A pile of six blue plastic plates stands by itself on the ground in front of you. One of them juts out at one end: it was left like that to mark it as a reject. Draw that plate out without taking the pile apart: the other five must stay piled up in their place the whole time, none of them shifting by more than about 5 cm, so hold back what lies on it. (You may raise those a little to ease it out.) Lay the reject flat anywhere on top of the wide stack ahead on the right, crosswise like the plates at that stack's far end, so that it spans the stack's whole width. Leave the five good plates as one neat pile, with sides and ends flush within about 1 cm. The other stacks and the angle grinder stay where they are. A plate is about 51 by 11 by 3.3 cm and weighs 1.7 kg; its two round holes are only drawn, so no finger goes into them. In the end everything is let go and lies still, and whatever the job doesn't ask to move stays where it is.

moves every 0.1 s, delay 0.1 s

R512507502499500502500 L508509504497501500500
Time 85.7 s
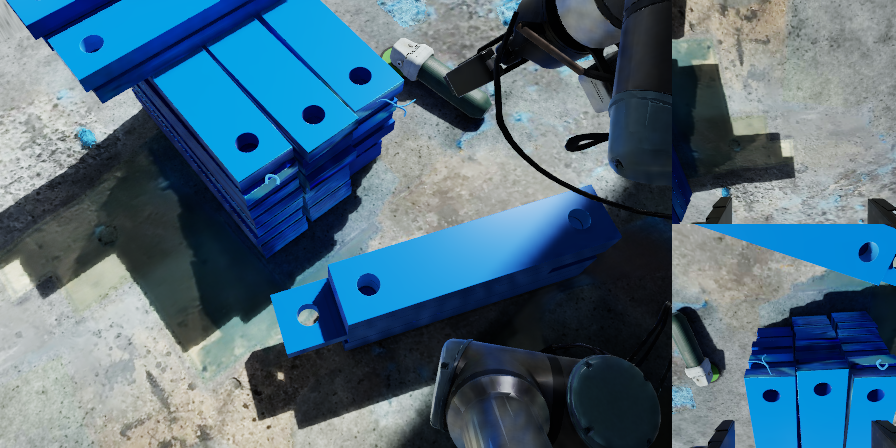C565 R542626359471588538420500440088 L395624255473587541417501444088

R523513504498500505500 L516519507494502500500
R546526508495500510500 L532538514488504501500
R565537511493500514500 L546553520484505503500
R579546514491500517500 L556565524481507507500
R587551515490500520500 L562572527480509511500
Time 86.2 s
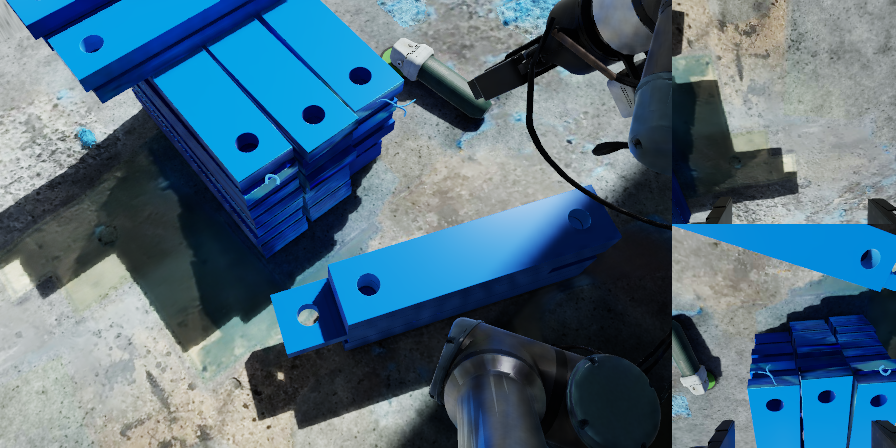C565 R554633361464587533421490440088 L404634259473591532416494447088

R590555515489501521500 L565576528481511516500
R592556515489501522500 L566578529483513520500
R592558514488500523500 L567579530487515525500
R591560513487500523500 L567580531490517528500
R588561513485499523500 L567579531496518531500
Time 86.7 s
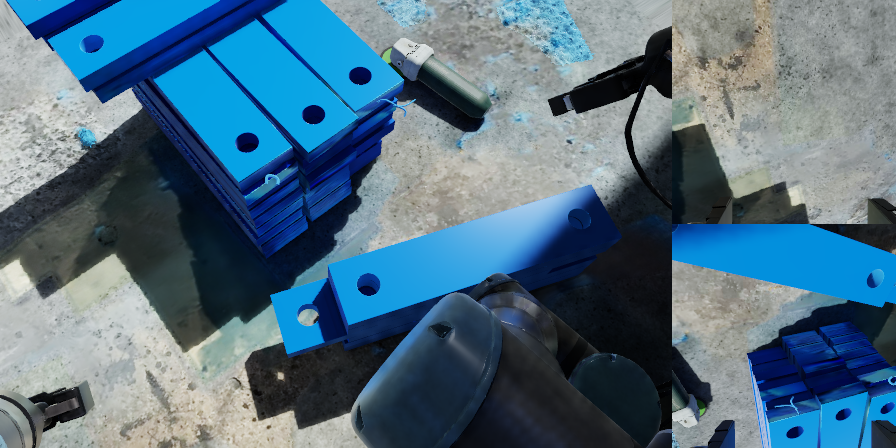C565 R581651365445580524426466443088 L424658267459589520413469461088

R586561512485499523500 L566578531501520533500
R581560511484499522500 L563575530507521533500
R576559510484498522500 L561572529511522532500
R570558509484498521500 L558568528516523529500
R565557508484498520500 L556566527519524527500
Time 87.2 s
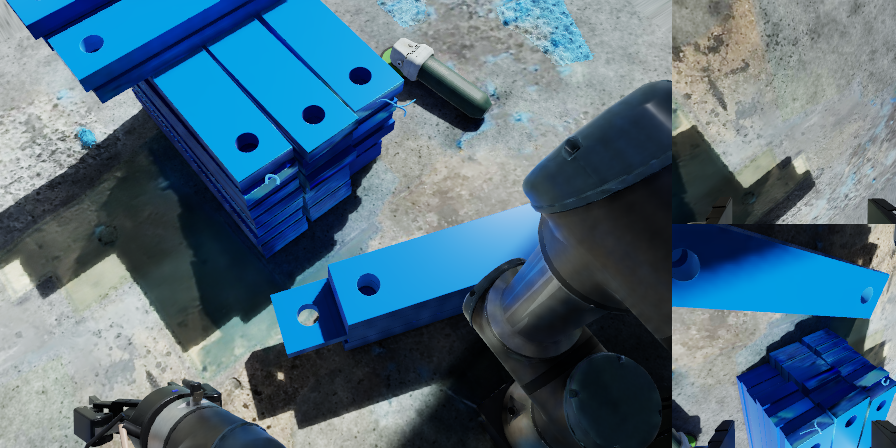C565 R606669368427567511438440449088 L443681275437570535422442476088

R560556507483497520500 L554563526522525524500
R556555507483497519500 L552561525523526522500
R552555506482496519500 L550560524525526520500
R549555506482496519500 L549559523526527518500
R545556505481495519500 L548558523526528515500
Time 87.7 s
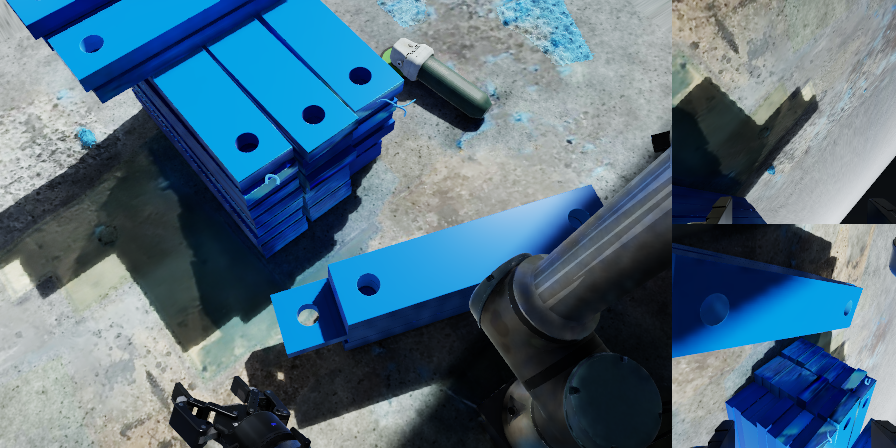C565 R623685369414551498454421460088 L460700283437542565432430479088

R542557504481494519500 L548558522526528513500
R538560502479493520500 L548559522526530510500
R535562501478493520500 L548560521525531509500
R530566500476491521500 L548563520523533506500
R525569499474490522500 L548565520521534505500
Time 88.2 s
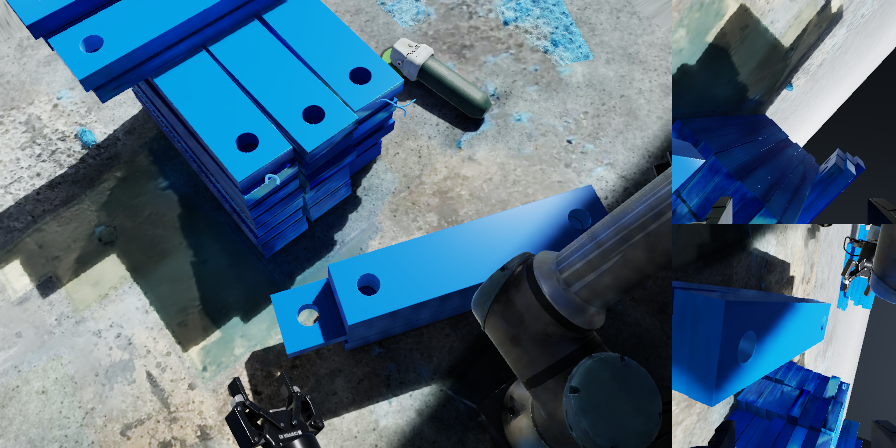C565 R635703370406529484475406475088 L475718289457513589434428479088

R516573497474488522500 L547568519515532503500
R509576495474488521500 L546570518510530501500
R500573494481490516500 L540565515505522500500
R493568493487493510500 L533559512502514500500
R492549495493496506500 L522543508500507500500
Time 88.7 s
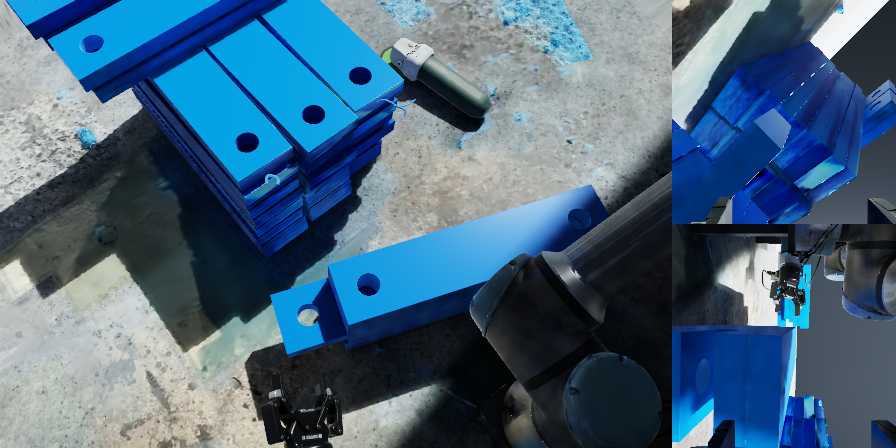C565 R638724368405503470498400497088 L489737294485499599430429489088

R493532496496498503500 L514528505499503500500
R496518498 L507515503
R498509499 L504508501
R499505500 L502504501
R500503500 L501502500
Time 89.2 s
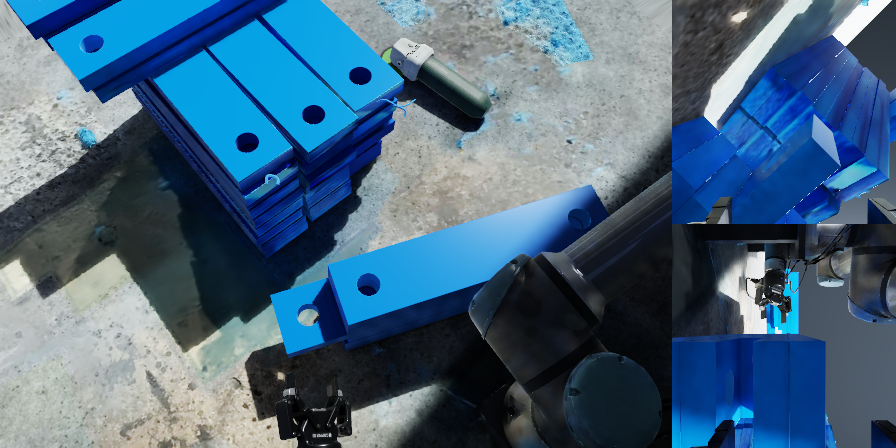C565 R637732367405500468500400500088 L492744295488500599430429492088

R500502500
hold
hold
hold
hold
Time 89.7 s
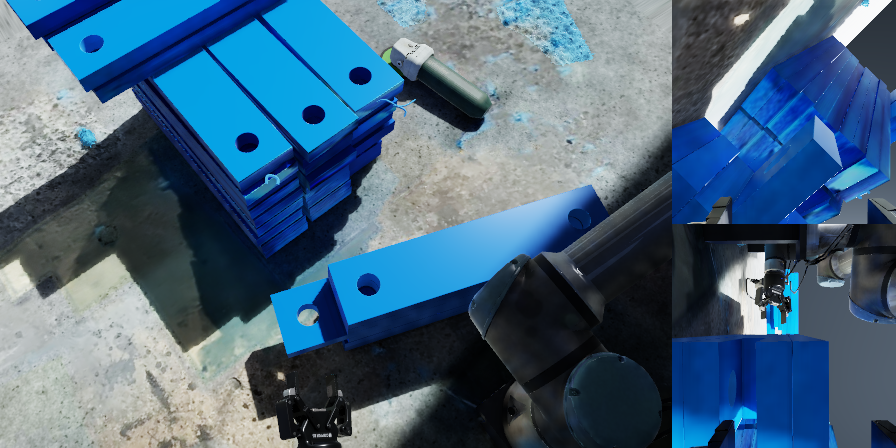C565 R637733367405500468500400500088 L492744295488500599430429492088

hold
R495500498 L500500505
R491500496 L500501509
R481500492 L499501517
R473500489 L499502524
R467499487 L497502531
R463499486 L496501536
R461499485 L495501539
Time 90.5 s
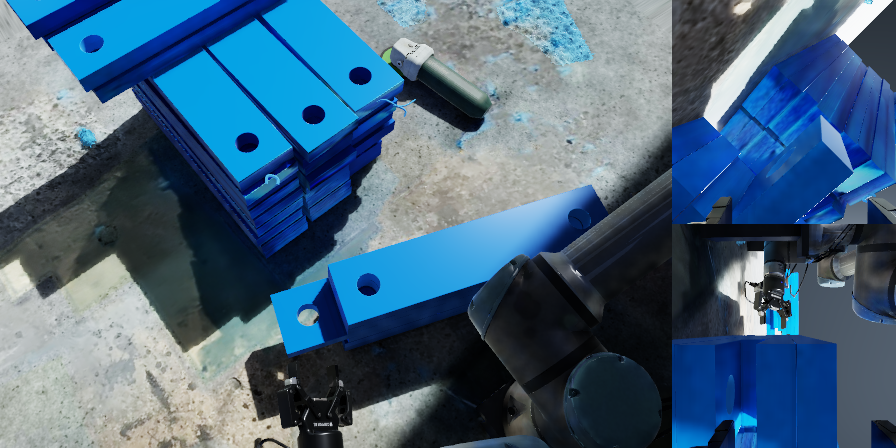C565 R630733365405499468500400501088 L492745302488500599430429492088

R460499485 L494500541
R465499487 L494500537
R470498489 L494500532
R479498492 L496499522
R486498495 L497499514
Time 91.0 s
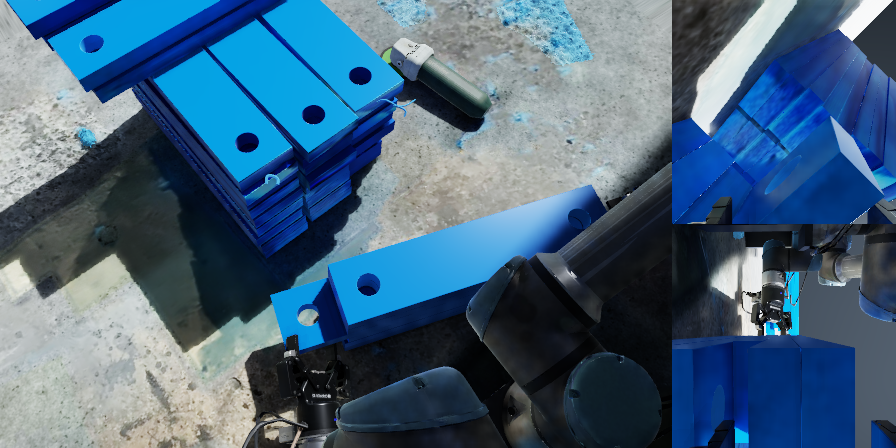C565 R619733361405499468500400501088 L491745313488500599430429492088

R492498497 L498499508
R496499499 L499500504
R498499500
hold
hold
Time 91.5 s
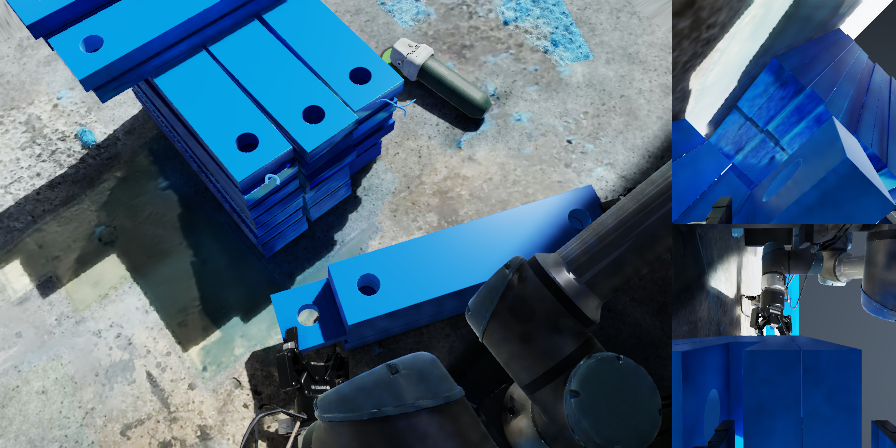C565 R617733361405499468500400501088 L491745315488500599430429492088

hold
R501498500500500500460 L499499500500501500460
R501498500500500500460 L499498500500501500460
R501497500500500500460 L499498500500500500460
R500496500 L499498500
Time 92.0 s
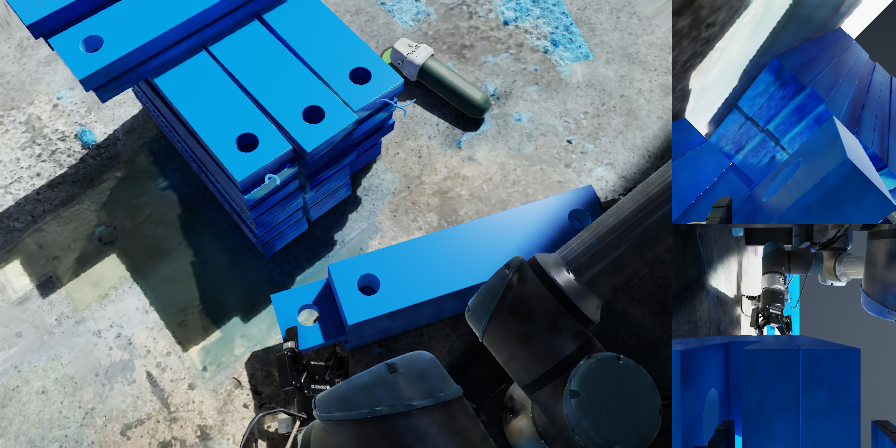C565 R617733361405500468500400500076 L491745315489500599430429492076

R500496500500500500460 L499498500500500500460
R500494500500500500460 L500497500501500499460
R500494500500500500460 L499497499501500499460
R500494499500500500460 L497497499501500499460
R500495499 L495497498
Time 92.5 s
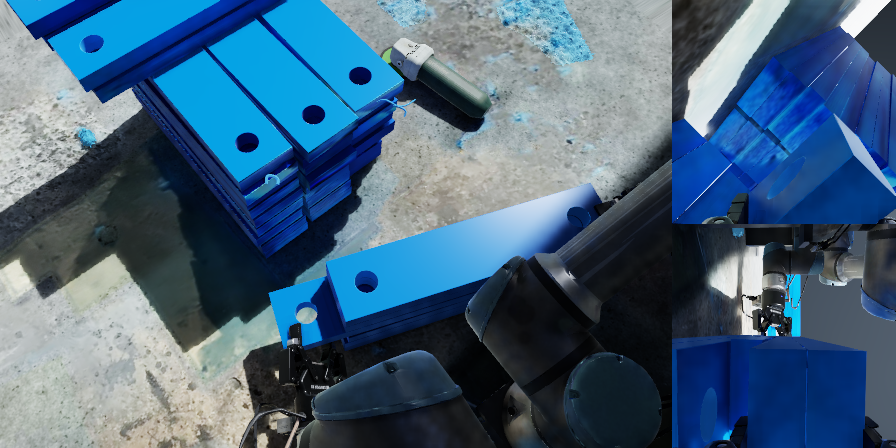C565 R617732361405500468500400500069 L491745315489500599430429493069

R501496499 L493498498
R501497500 L490498497
R501498500 L488499496
R500500500 L500500500500500500490
hold
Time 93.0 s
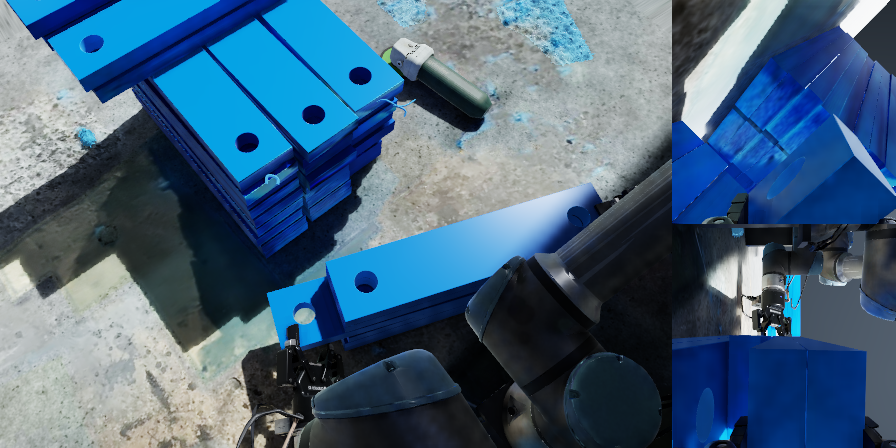C565 R617732361405500468500400500069 L490745314489500599430429493069

L506500502
L511500504
L515499506
L519498507
L523498508
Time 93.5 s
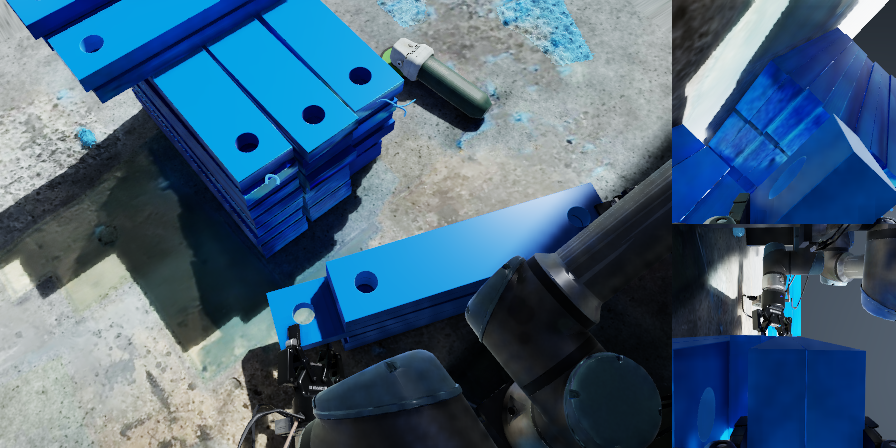C565 R617732361405501468499400500069 L491745315488501599432427492067

L524497508
L527497509
L527497509
L523497507
L517497505501501498490
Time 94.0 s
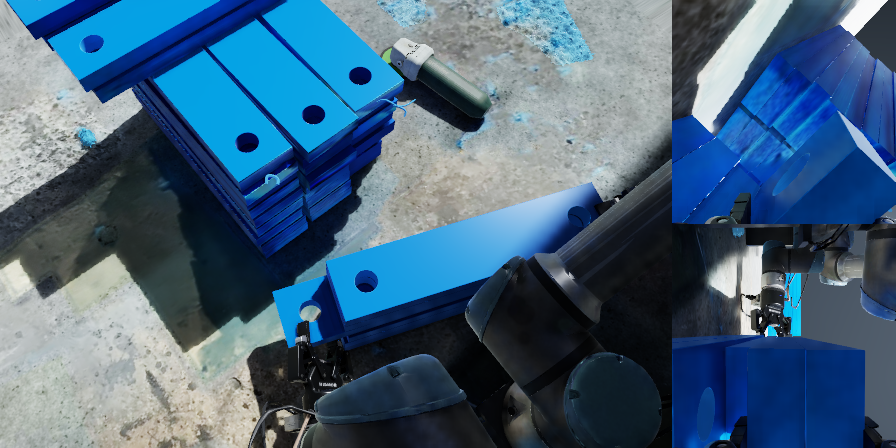C565 R617732361405501468499400500069 L494745316488501599432427492066

L516497505
L514496504501502498490
L511497503501502498490
L511497503501502498490
L511497503501502498490
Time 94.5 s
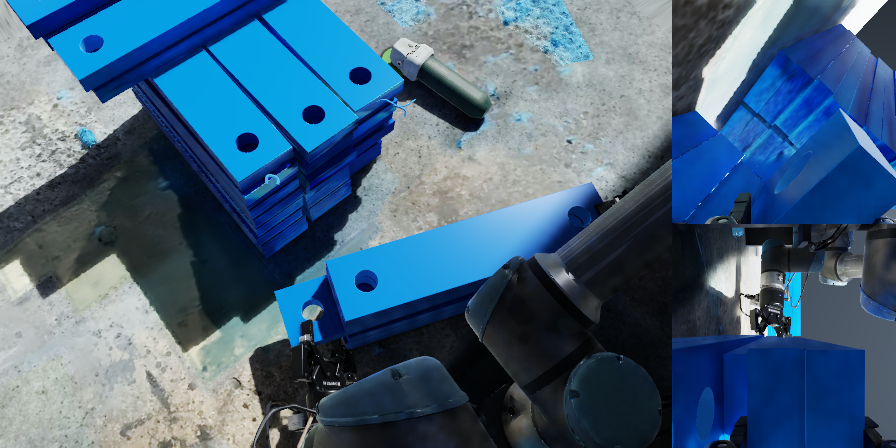C565 R617732361405500468500400500069 L496745316488501599432427492066

L510497503501502497490
L509497502501501498490
L508497502501501498490
L508497502
L507497502
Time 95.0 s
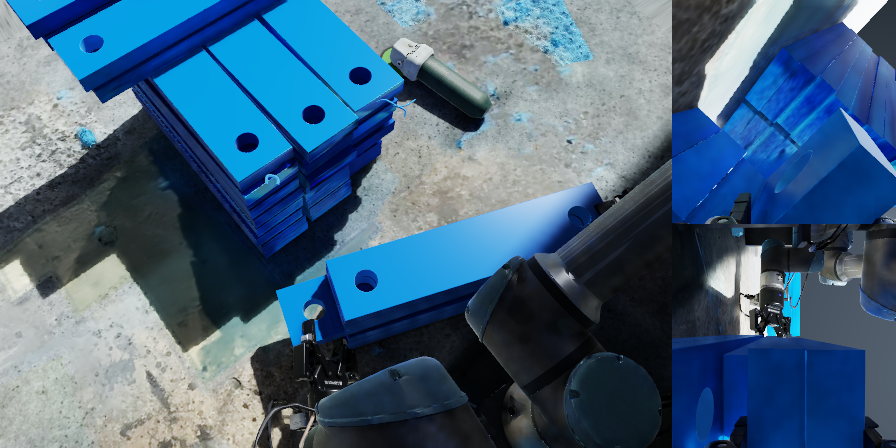C565 R617732361405500468500400500069 L497745317488501599432427492066

L507497501
L507497501
L507497501
L507497501501501498490
L506497501
L506497502501501498490
L506497502
L504497501501501501490
L502497500500500505490
L498497498499499513490
L493497496497497520514
L488498494496496525500
L483498493495495529500
L500500500500500500506
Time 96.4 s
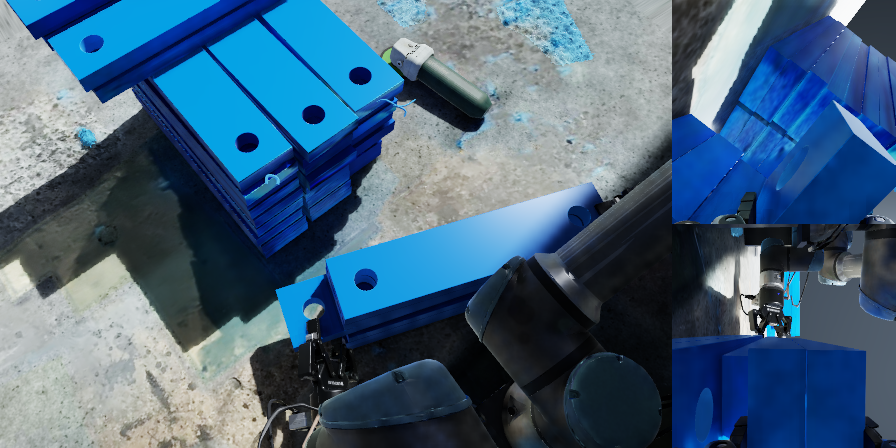C565 R617732361405500468500400500069 L497745316488500599441420493060

L500500500500500500505
L504501501501501495489
L504501501501501495485
L502500501500501497495
hold
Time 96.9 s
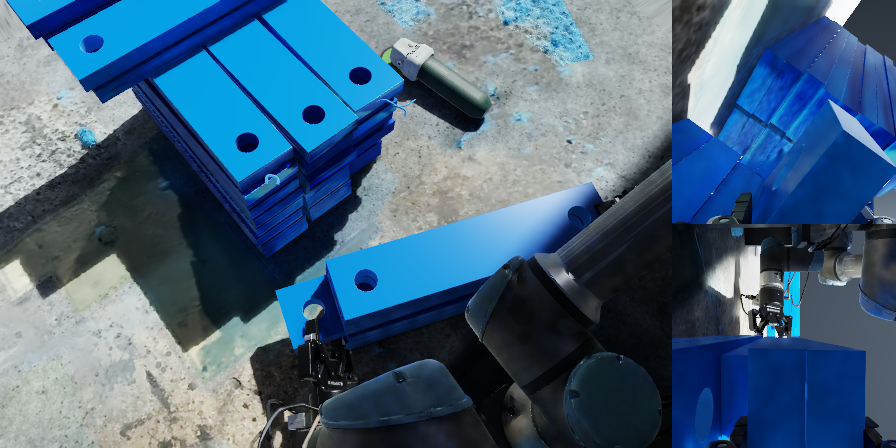C565 R617732361405500468500400500069 L497745316487500599441419492065

hold
hold
hold
hold
hold
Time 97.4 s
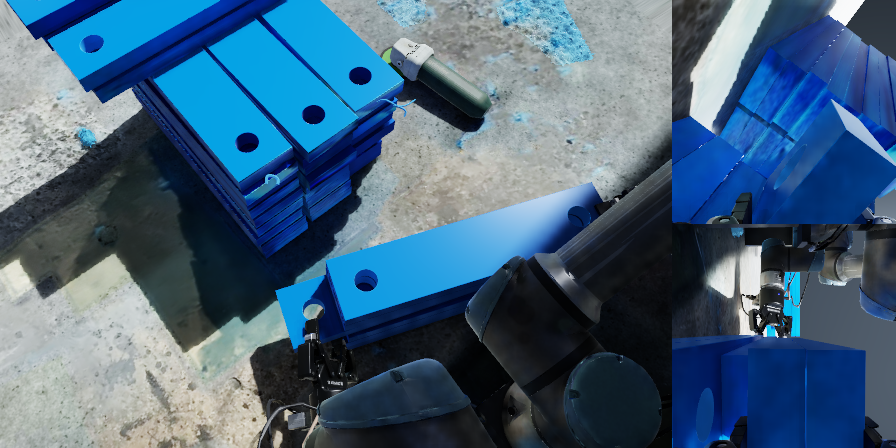C565 R617732361405500468500400500069 L497745316488501599441420493065

hold
L498500499500499503500
L496500498500498505500
L494500497499498508500
L492501496499497510500
L491501496498497510500
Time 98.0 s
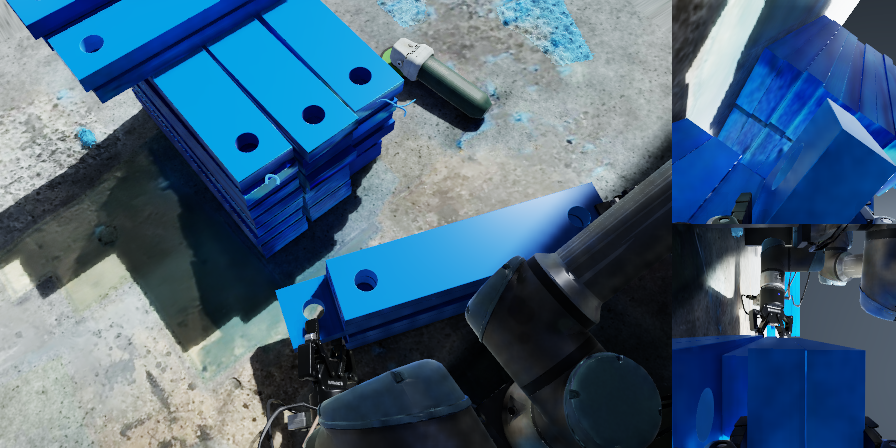C565 R617732361405500468500400500069 L496744316487500599444417493065

L492501496498498510500
L493501496498498509500
L494501497498499508500
L494501497499499508500
L495501497499499507500
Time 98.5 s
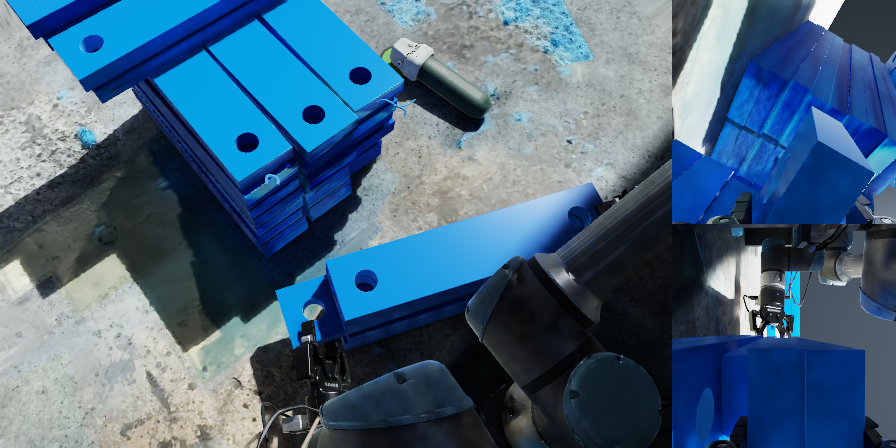C565 R617732361405500468500400500069 L494744315485500599452412493065

L495501497499499507500
L495502497499498506500
L496502498499498506500
L496502498499499506500
L496502498499499506500
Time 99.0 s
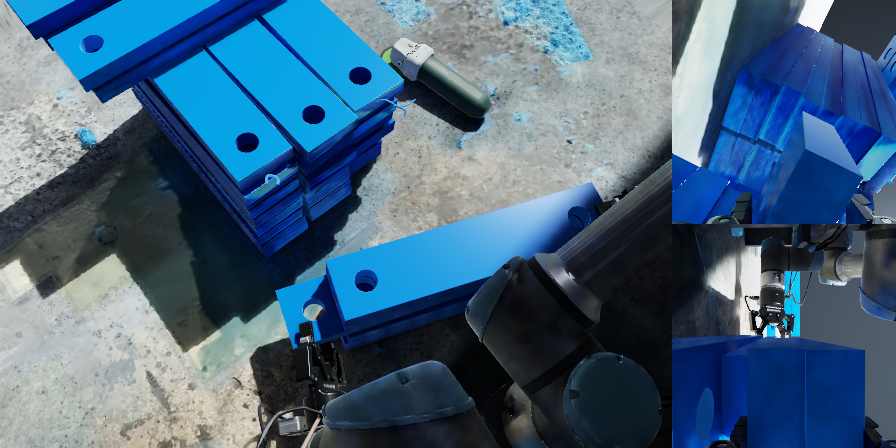C565 R617732361405500468500400500069 L493744315483499599458410492065

L497501498499499505500
L496501498499499505500
L496501498499499505500
L496501498498499505500
L496502498498499505500
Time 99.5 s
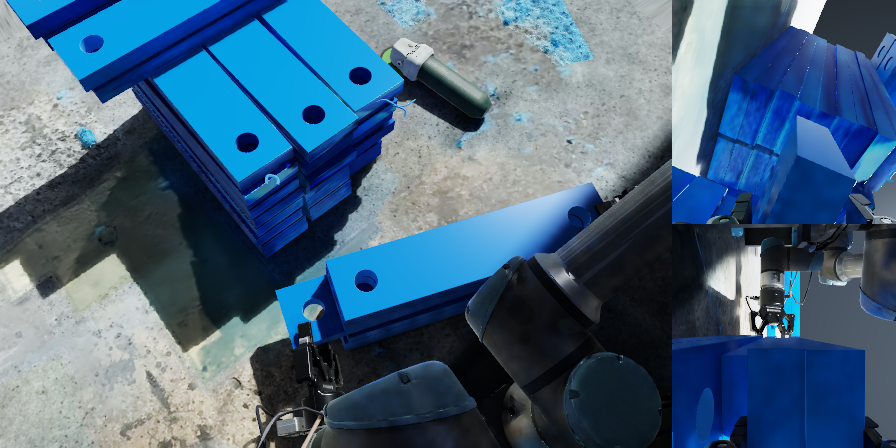C565 R617732361405500468500400500069 L492744314482499598463408492065

L496502498499499505500
L498501498499499503500
hold
hold
hold
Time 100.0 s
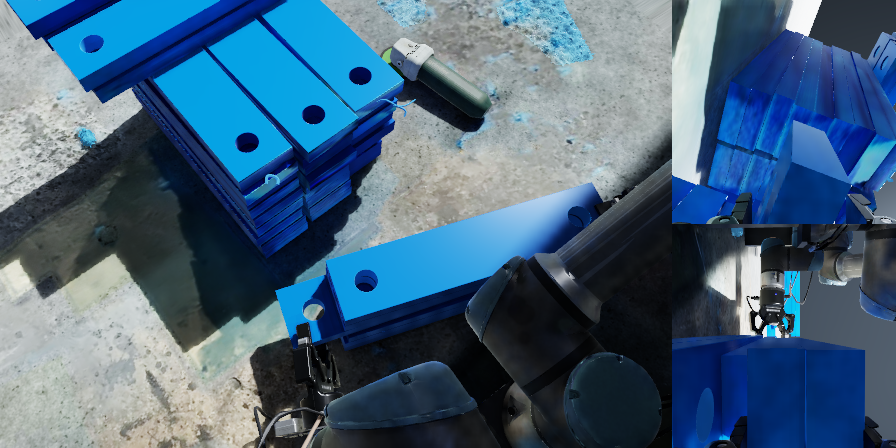C565 R617732361405500468500400500069 L491745314481500598466406493065

hold
hold
hold
hold
L500500500500500500460
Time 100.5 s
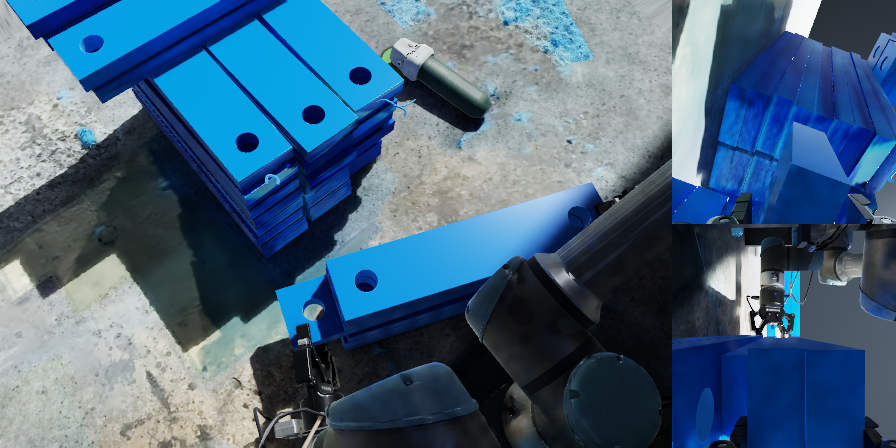C565 R617732361405500468500400500069 L491745314481500598466406493065

R500499500 L500499500500500500460
R500498500 L500499500500500500460
R500497500500500501490 L500498500
R500497500 L500497501500500500460
R501497500 L499497501500500500460
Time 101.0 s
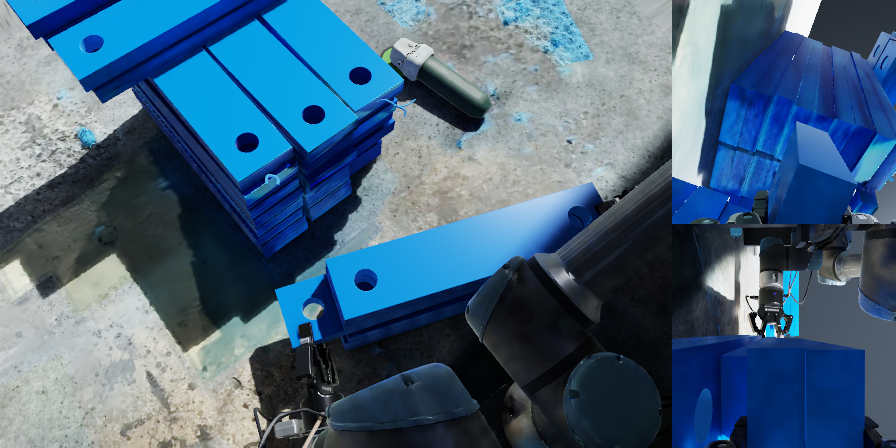C565 R617731361405500468500400500069 L491745314481500598467406494044

R501497500 L499497500500500500460
R501498500 L498497500501500500460
L497498499
L497498499
L496499499
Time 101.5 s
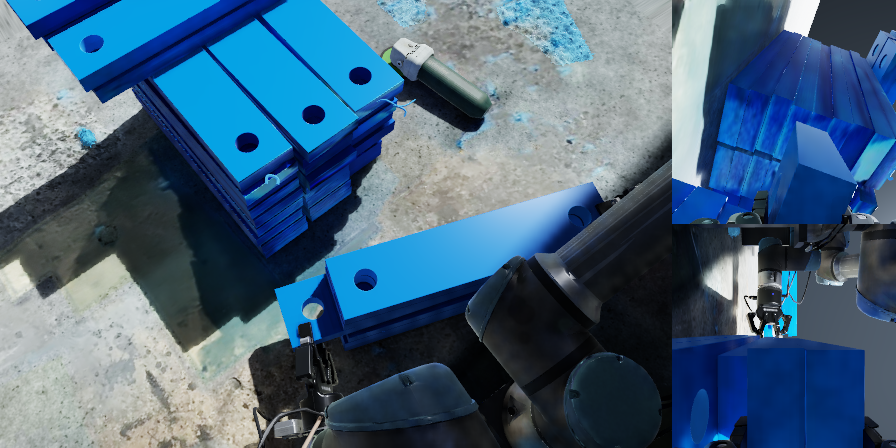C565 R617731360405499468501400500069 L491744314481500598467406493044

L495499499
L494499498
L493499498
L492499497
R500500500 L500500500
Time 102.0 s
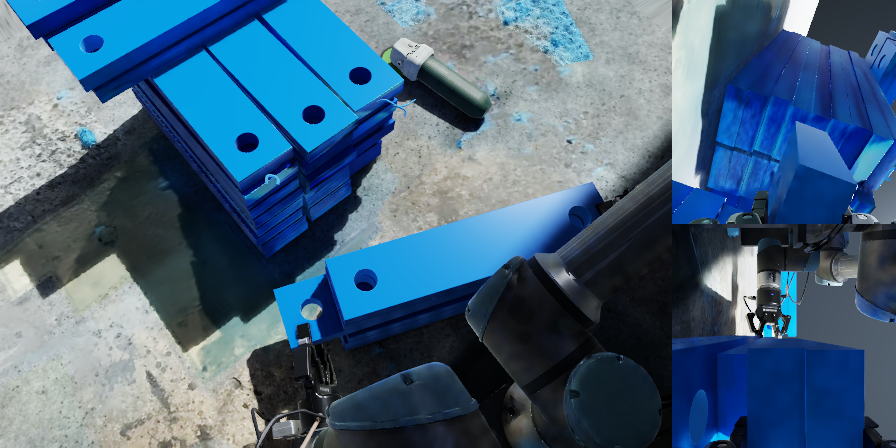C565 R617731360405499468501400500069 L490744313482499598467406493044

hold
L505500502
L509500505
L514500507
L518499508
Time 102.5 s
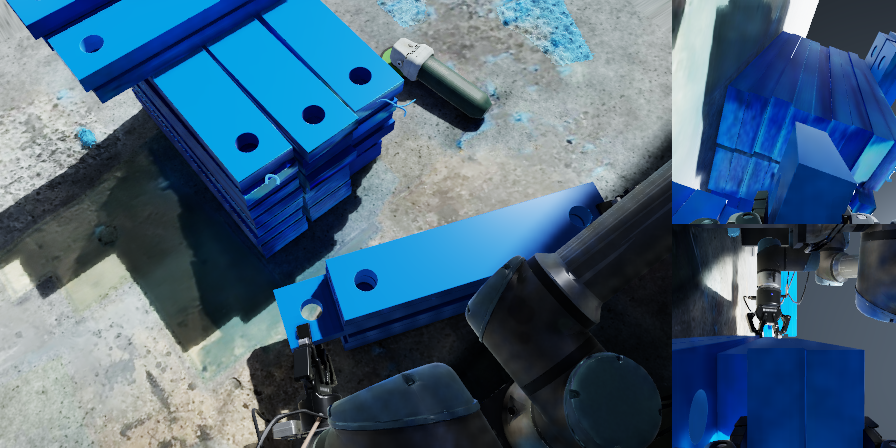C565 R617731360405499468501400500069 L490745313481500598468406493043

L521498510
L523498510
L527497512
L531497514
L533496514
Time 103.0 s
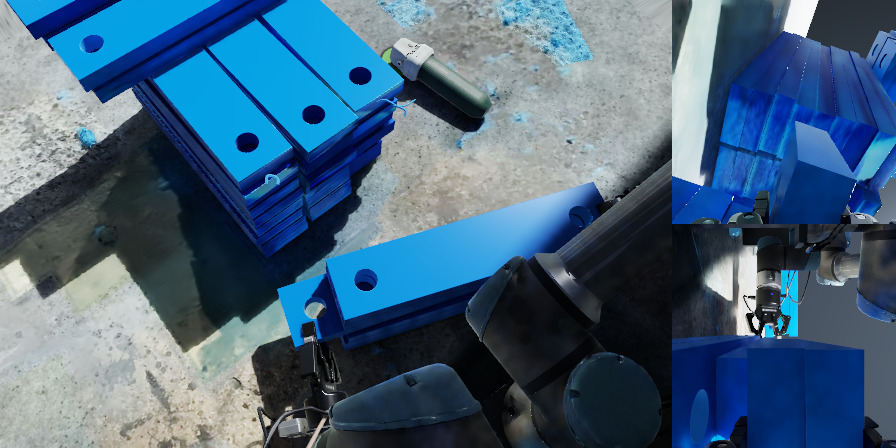C565 R617731360405499468501400500069 L493746315480500598469405493043

L534495515
L529495512
L534495514
L529496512501502498490
L526496511501502498490
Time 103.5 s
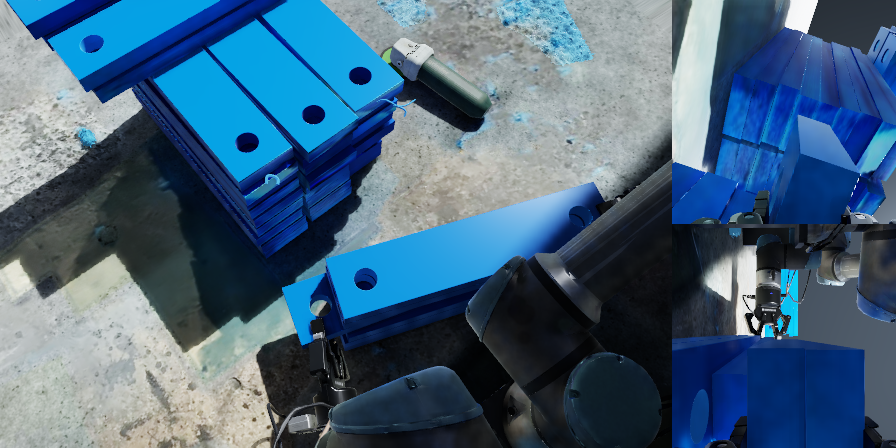C565 R617731360405499468501400500069 L497746316480500598469405493042

L521495509501502498490
L520495509501502498490
L518495507501502498490
L518495507501502498490
L516496506501502498490
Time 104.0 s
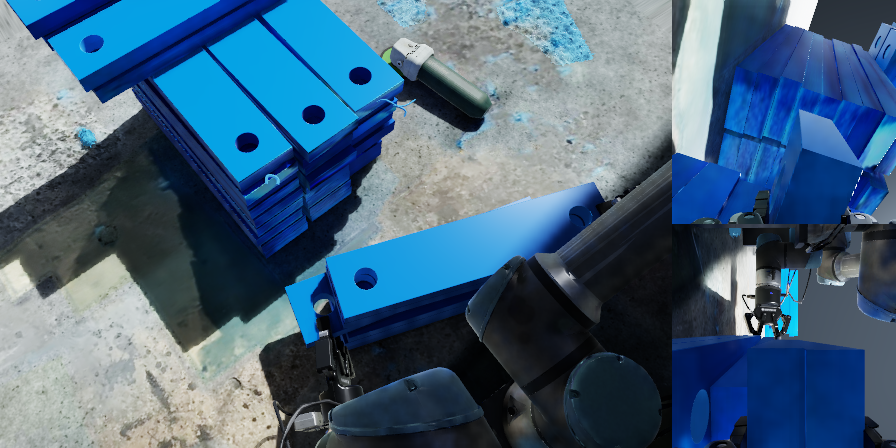C565 R617731360405499468501400500069 L499745317480500598469405494042

L512496505501502498490
L512496505501502498490
L511496504501502498490
L509496503501501498490
L507496503
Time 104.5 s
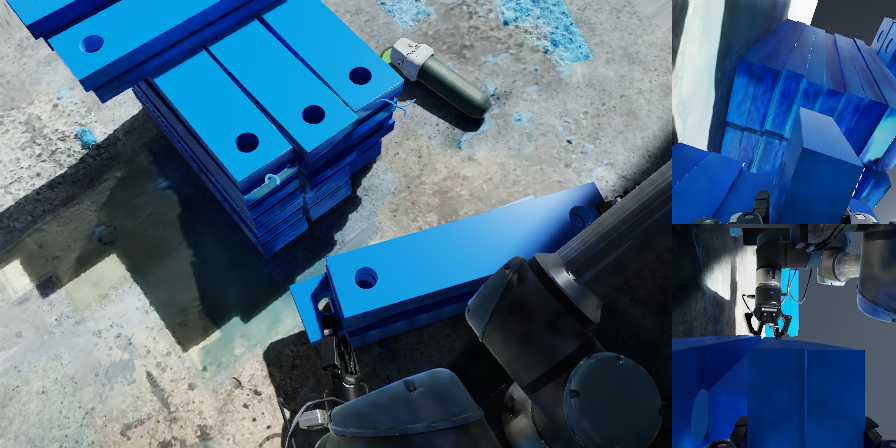C565 R617731360405500468501400500069 L501745318481500598469405494042

L507496503
L507496503
L506496502
L506497502501501498490
L506497502501501498490
R498499499 L505496502501501498490
R497499499 L504496501501501498490
R496499499499500501490 L503495501501501498490
R495499498 L501494500501501498490
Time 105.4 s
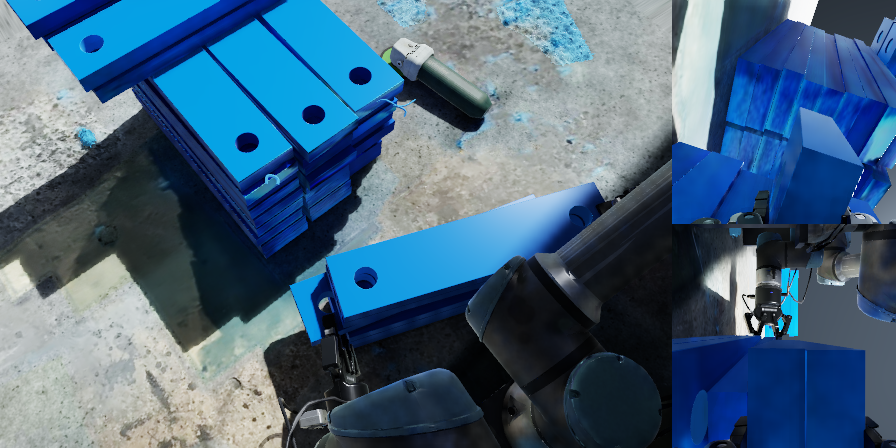C565 R617731360405499468501400500069 L501745318481500598469405494042

R494499498499500502490 L499494500
R492499498 L497494499
R500500500500500500490 L500500500500500500490
R500500500
R506500502 L506501502
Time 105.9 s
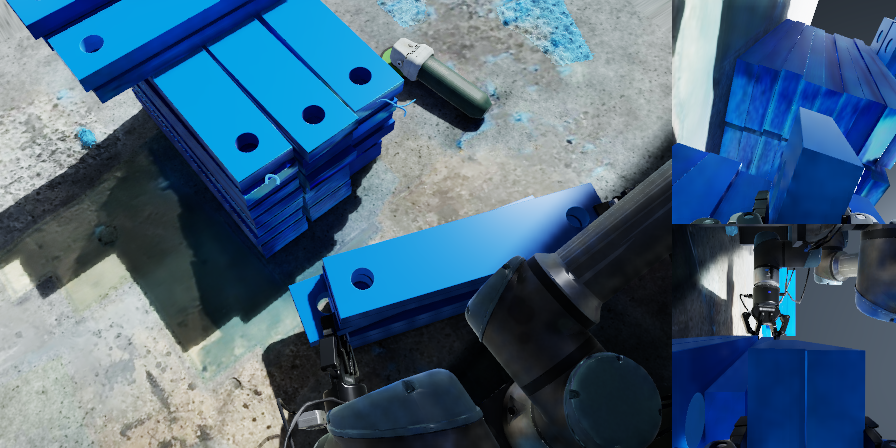C565 R616731360405498468502400501069 L500745317481500598469405494043

R506500502 L510503504
R506500502 L515504506
R505501501 L518504507
R503501501 L521505508
R502501501 L519504506
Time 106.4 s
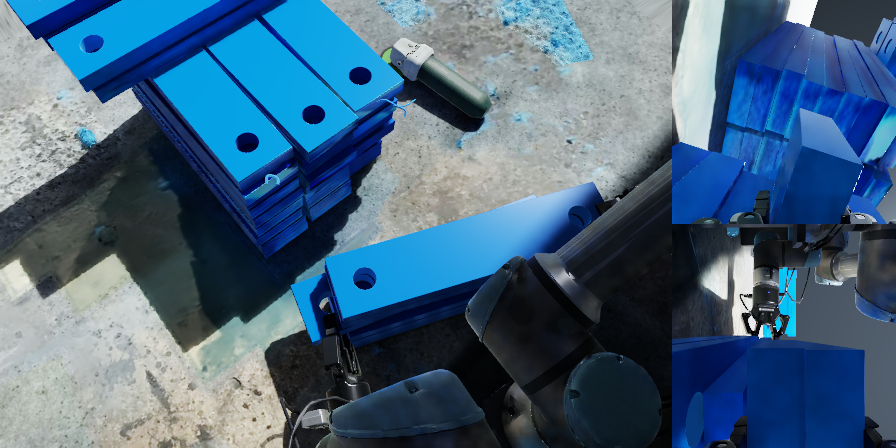C565 R617730360405499468501400500069 L501746318480500598470405494042

R501502500 L524505508
L524505509
L523504509
L523503508
L527504510
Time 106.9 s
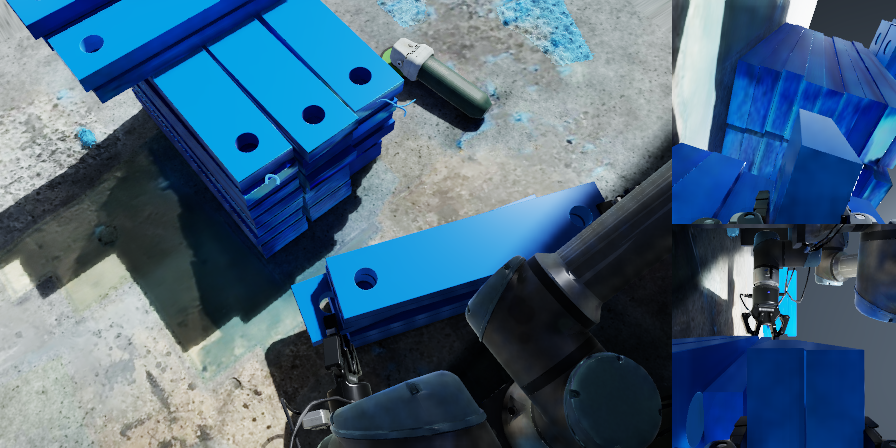C565 R617730360405499468501400501069 L501746318478500598471405494042

L527504509501503498490
L527504509501503498490
L526503509501503498490
L500500500500500500490
hold
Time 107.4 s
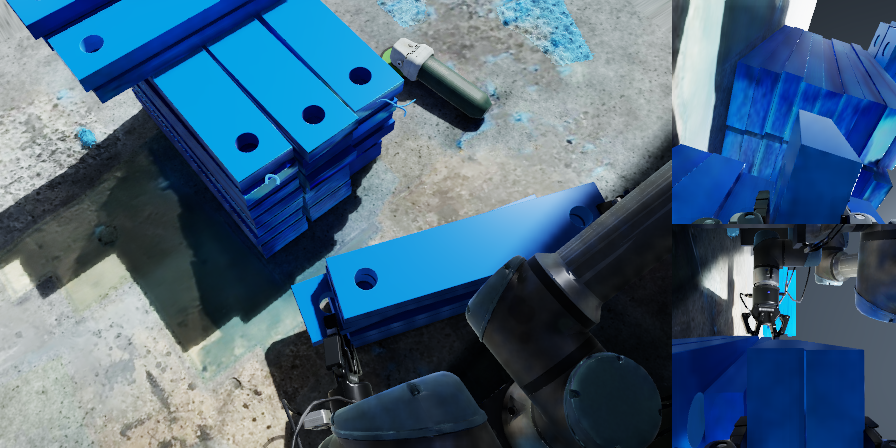C565 R617731360405499468501400501069 L501746318478501598471404494042

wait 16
L500500500
L499500500
hold
L499499500
L498499499
L498499499
L497499499
L498499499
L498499499
L498499499
L498499499
L498499499
L497499499
L497499499
L497499499
L498499500
L498499500
L498499500
L498499500
L498499500
L498499500500500500514
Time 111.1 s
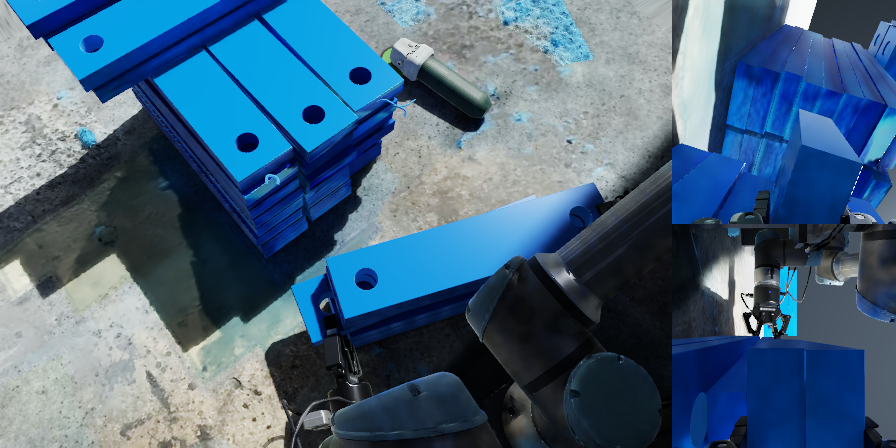C565 R617731360405499468501400501069 L501745318478500598471405494042

L498499500500500500509
L498499500500500500509
L498499500500500500509
L498499499500499500508
hold
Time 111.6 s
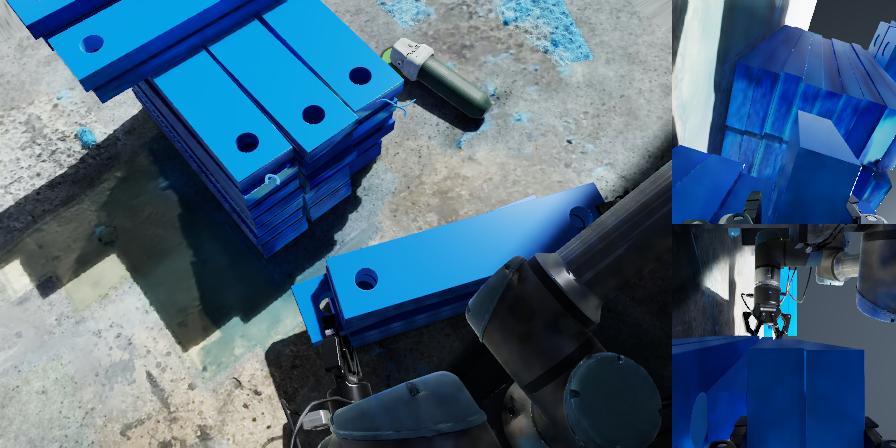C565 R617731360405499468501400500069 L501745318478500598471405494050

hold
hold
hold
hold
hold
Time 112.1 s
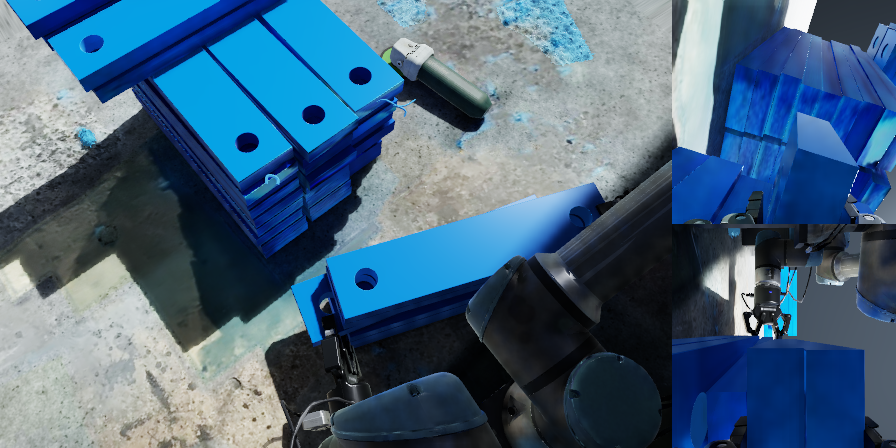C565 R617731360405499468501400500069 L501745318477501597471405494050

hold
hold
L499500501
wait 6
L496500500500500500537
L491499501500500500537
L484497503500500500537
L477494504500500500537
L474491505500500500525
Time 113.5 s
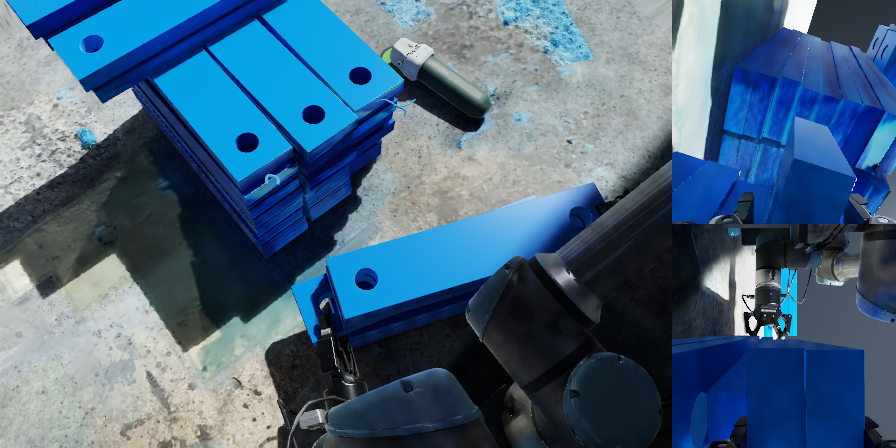C565 R617731360405499468501400500069 L498745318477500597471405494076

L472489505500500500511
L475488504
L478488504
L485489502
L491490501
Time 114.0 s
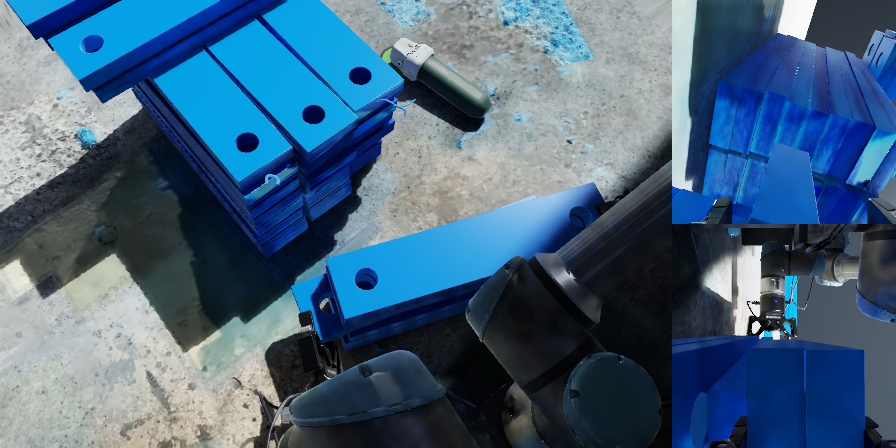C565 R617731360405499468501400500069 L491741320477500597471405494087

L495492501
L498493500
L499493500
L499493500
L499493500
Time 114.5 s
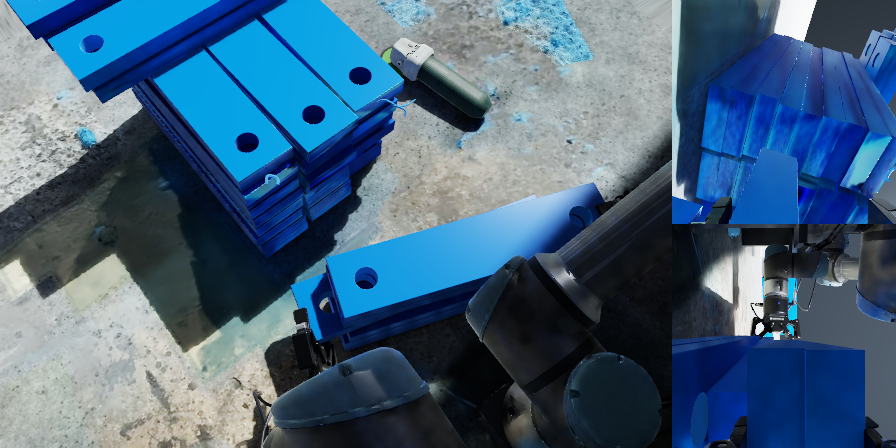C565 R617731360405499468501400501069 L490739320478501597471405494088

L499494500
L499495500
L499496500
L500497500
L500498500
